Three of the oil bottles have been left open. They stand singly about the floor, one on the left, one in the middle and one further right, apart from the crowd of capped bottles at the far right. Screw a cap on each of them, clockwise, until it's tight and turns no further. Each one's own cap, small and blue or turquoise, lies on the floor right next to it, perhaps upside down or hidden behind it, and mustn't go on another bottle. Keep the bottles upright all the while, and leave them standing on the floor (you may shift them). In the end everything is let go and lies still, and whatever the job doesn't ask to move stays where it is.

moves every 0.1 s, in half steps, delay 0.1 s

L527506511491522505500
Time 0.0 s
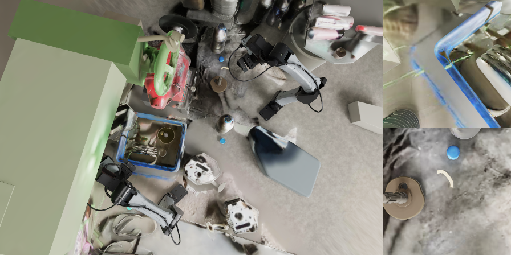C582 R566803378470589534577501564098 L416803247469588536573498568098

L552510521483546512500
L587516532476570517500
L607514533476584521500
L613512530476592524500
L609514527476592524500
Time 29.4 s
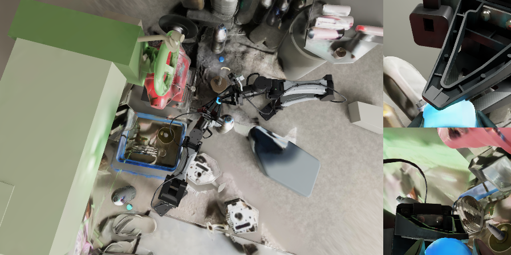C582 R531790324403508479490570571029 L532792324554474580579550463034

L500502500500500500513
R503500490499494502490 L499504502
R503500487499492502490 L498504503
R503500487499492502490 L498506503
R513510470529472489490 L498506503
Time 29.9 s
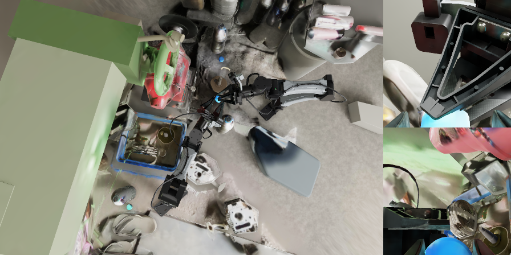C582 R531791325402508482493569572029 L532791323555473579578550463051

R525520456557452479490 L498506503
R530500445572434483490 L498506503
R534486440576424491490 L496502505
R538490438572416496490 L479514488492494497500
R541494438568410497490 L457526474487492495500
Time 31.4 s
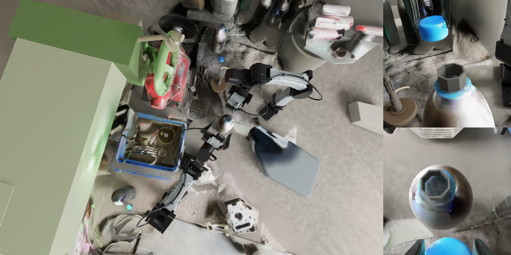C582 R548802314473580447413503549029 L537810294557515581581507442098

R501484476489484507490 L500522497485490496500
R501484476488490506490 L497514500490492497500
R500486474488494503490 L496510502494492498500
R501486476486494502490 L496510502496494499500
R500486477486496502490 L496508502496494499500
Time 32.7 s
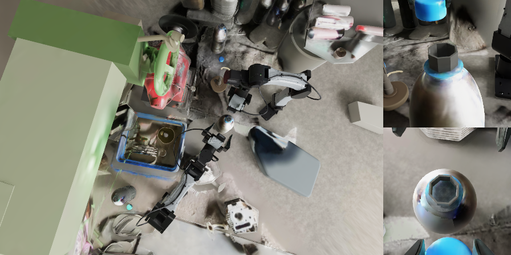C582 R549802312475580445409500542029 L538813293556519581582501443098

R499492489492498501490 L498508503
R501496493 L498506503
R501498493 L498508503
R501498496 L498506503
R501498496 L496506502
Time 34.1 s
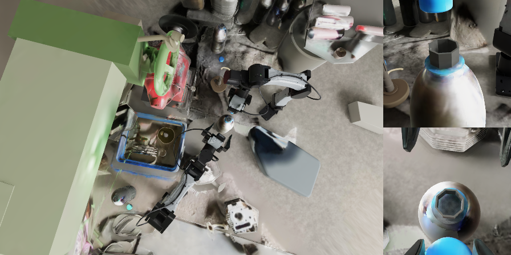C582 R549800311475577441408501540029 L538813293555520581583501444098

hold
hold
hold
L509536512498496499500
L514572521
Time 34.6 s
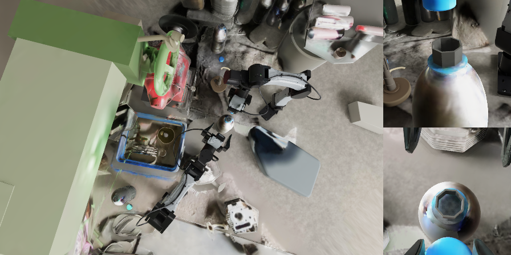C582 R549800311475577441408501540029 L538813293554520582583500445098

L517606531496496502500
L513634528489498507500
L515618530492498507500
L514598531493498505500
L511574529496500502500
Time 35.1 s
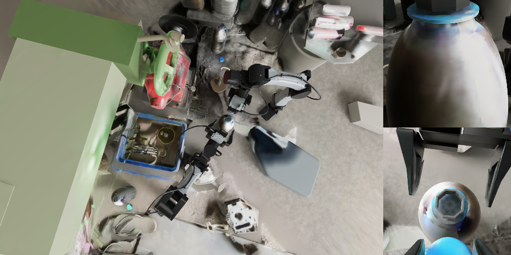C582 R549800311475577441408501540029 L543829301554518583584500446098

L511556529
L510534526
L511520524
L506504518
L501498511
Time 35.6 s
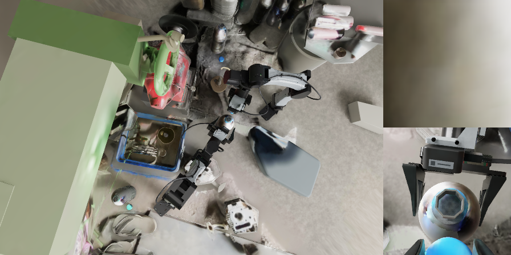C582 R549800311475577441408501540029 L546840305553521582584500446098

L496500505503500500500
L495504503502500501500
L494506501
L496506502
L496506502
L496506502
L496506502
L496506502
L496506502
L496506502
L494506501
L494504501
L494506501
L494506501
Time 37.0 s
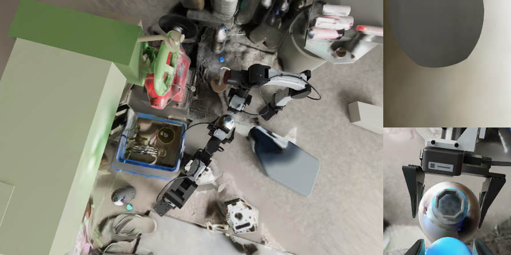C582 R549800311475577441408502540029 L546840305553520582584500446098

L494506501
L494506501
L494506501
L494506501
L497506498
L500506497
L500506497
L500506497
L500506497
L500506497
L500506497
L500506497
L500506497
L500506497
L498504499500500500460
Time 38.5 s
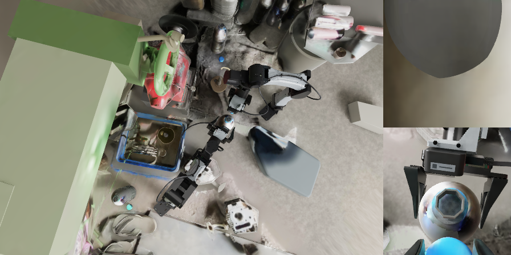C582 R549801311475577441408502540029 L546840305553520582584500446098

L498504499500500500460
L498504499500500500460
L502504497499500502460
L502504497499500502460
L502502497499500502460
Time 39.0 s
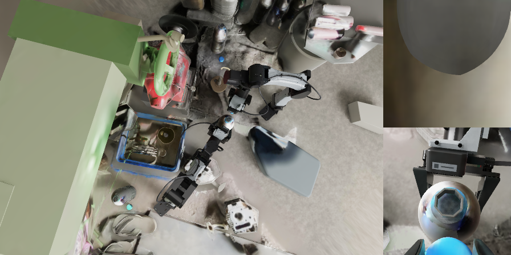C582 R549801311475577441408502540029 L546840305553520583584500446075

L502502497
L502502497
L502502497
L502502497
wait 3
R491510488501502498490
R484518475501504496490
R484518465501504493490
R486514466501506493490
R487512472501504493490
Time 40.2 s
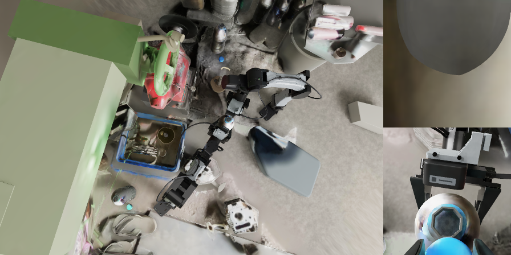C582 R546802306475577441408501540029 L546840305553520583584500446075

R487514475501504493490
R488512480502504494490
R488510483
R493512492501502498490
R497514498
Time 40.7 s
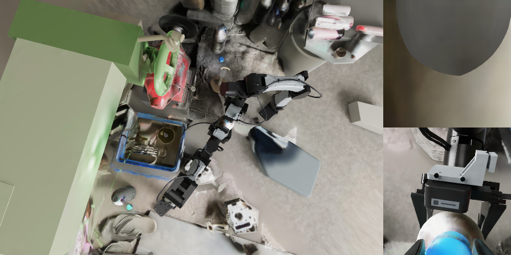C582 R545803301476577441409502540029 L546840305553520583584500446075

R500518500
R502516501
R502512501
R503512500
R503518500
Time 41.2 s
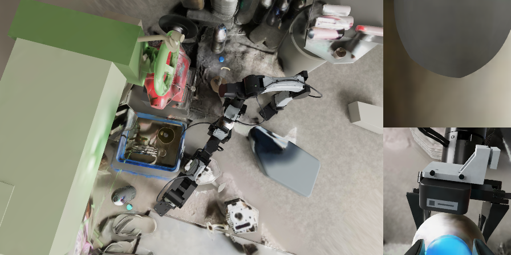C582 R544806301475577441409502541029 L546840305553520583584500446075

R502524501
R498530503502506494490
R495538503503508492490
R492538507503524490490
R489540507504538488490
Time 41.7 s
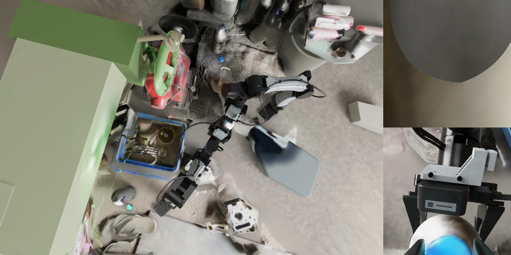C582 R544806301470575441410498543029 L546840305553520583584500446075

R489540507505548487490
R491540508505554484490
R489542511505558484490
R490542513504560482490
R490542513504562482490
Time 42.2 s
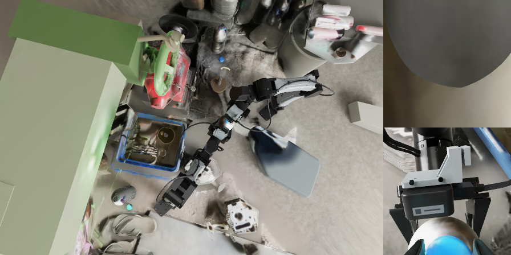C582 R544806301453573450425497566029 L545840305553521582584500446075

R490542513504564482490
R492542514504564482490
R492540514502564484490
R493540515502562484490
R495538513503562487490
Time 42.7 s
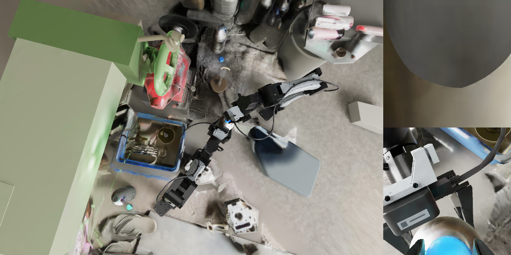C582 R543807302441574468452499588029 L545840305553521582584500446075

R496536515501562488490
R496534515501562488490
R497532513500562490490
R497530513502560491490
R496526512502560491490
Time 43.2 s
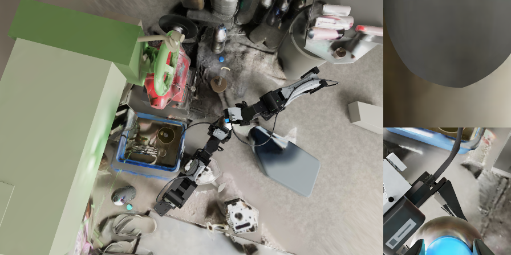C582 R543808302434574490485501599029 L545840305553521582584500446075

R499526512502560491490
R499526512501562493490
R499526512501562493490
R500522510501562493490
R500520510499562494490
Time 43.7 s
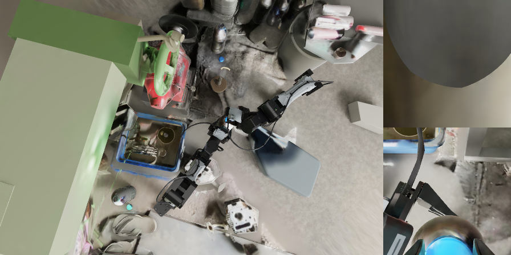C582 R543808303435575512519501598029 L546840305553521582584500446075

R501518508499562494490
R501514508498562496490
R498512503498556499490
R494510498498552499490
R495510496498536499490
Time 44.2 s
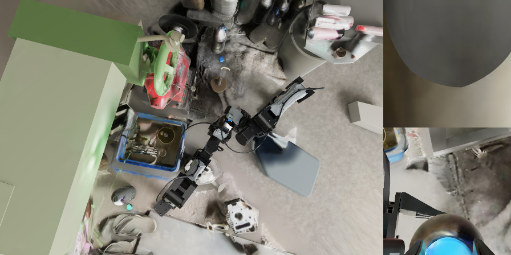C582 R543808304445577533551499586029 L546840305553521582584501446075

R495510496499524502490
R495510496497514500490
R495510496498508499490
R495510496
R495510496
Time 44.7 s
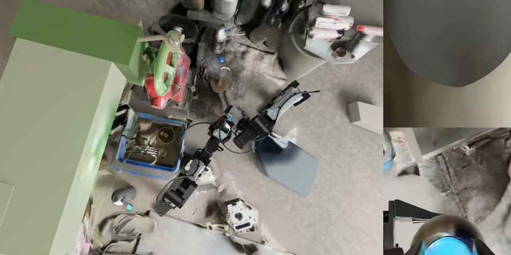C582 R543808304448576539561501579029 L546840305553521582584501446075

R495510496
R495510496
R495510496
R495510496502502497540
R495510496502502497540
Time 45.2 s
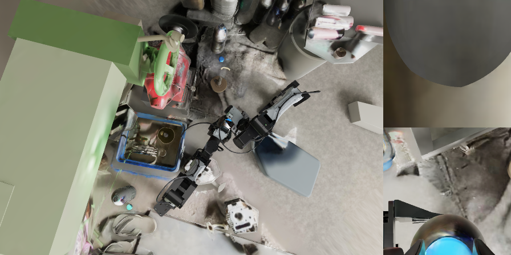C582 R543808304449577539561501579036 L546840305553521582584501446075

R497506498501502498526
R498494503
R498490506
R498490506
R498490506
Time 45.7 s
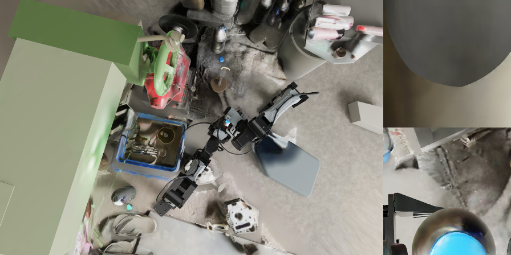C582 R543811302451579538562500579069 L546840305553521582584501446075

R497488508
R494484501505468504500
R491480495503436502500
R502480501508416499500
R511484506512408494500
R514488511517408495500
R513492505515406497500
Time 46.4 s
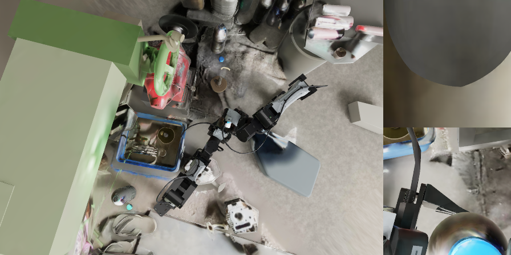C582 R541809300439578515530505595069 L546840305553520583584500446075

R512494507513412500500
R511494511512418501500
R509492507510442503500
R507490501508462503500
R505490497505478504500
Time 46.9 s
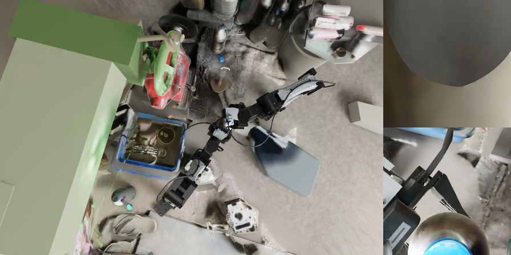C582 R543810302439579490487502599069 L546840305553520583584500446075

R502490504503488505500
R501488508503494505500
R500488513503496505500
R500488513502498507500
R499488514502500507500
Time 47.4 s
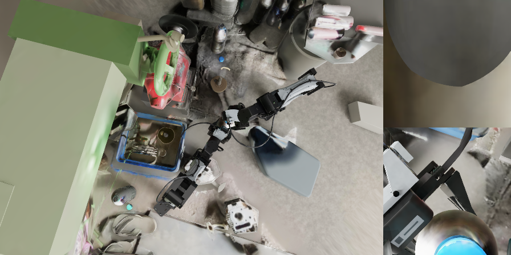C582 R543810300441579486480502598069 L546840305553520583584500446075

R500488513502500507500
R500484513502500507500
R500484513502500507500
R499484512502500507500
R500484513502500507500
R500484513502500507500
R500484513502500507500
R500484513502500507500
R499484512502500507500
R499486512502500507500
R498488509
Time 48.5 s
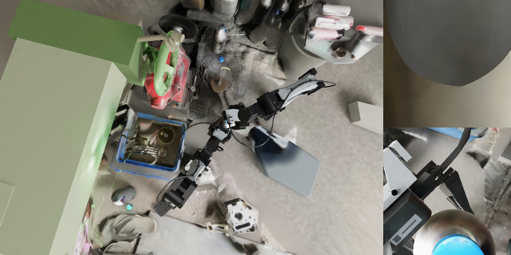C582 R543810301440579486479501598069 L546840305553520583584500446075

R498492509
R497492508
R497492508
R497492508
R497492508
R497492508
R498494506
R499494504
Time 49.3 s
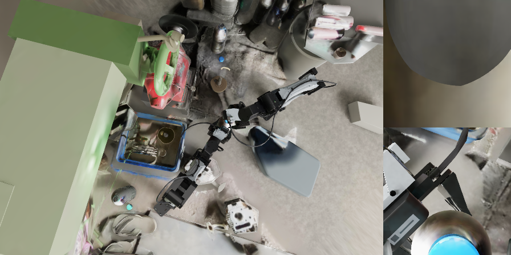C582 R543809301439578486479501598069 L546840305553520583584500446075

R499498504502502501460
R499500504502502501460
R499500504502502501460
R500500500500500500470
R500500500500500500472
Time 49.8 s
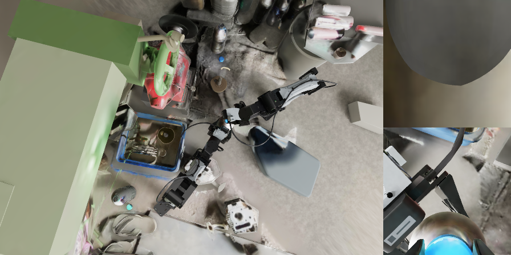C582 R543808302438578487480500598029 L546840305553520583584501446075

R500500500500500500472
R500500500500500500472
R499504504500518500490
R500506510500538500490
R499510514500550500490
R497512513500556500490
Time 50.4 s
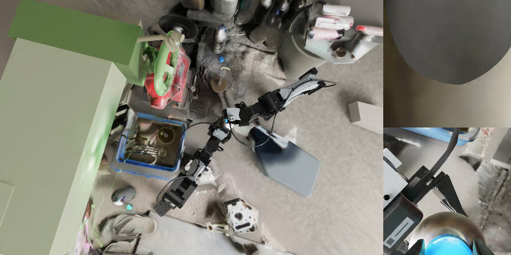C582 R543808302437577491487501599029 L546840305553520583584501446075

R497514513501558498490
R499514512501558498490
R499514512501560498490
R499512512500560500490
R499512512500562500490
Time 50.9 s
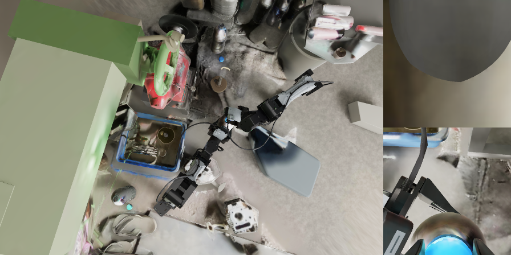C582 R543808303437577509515501599029 L546840305553520582584501446075

R500512510500562500490
R500510510502562501490
R497508510499566504490
R492506507499562504490
R490502503499558507490 L496500502
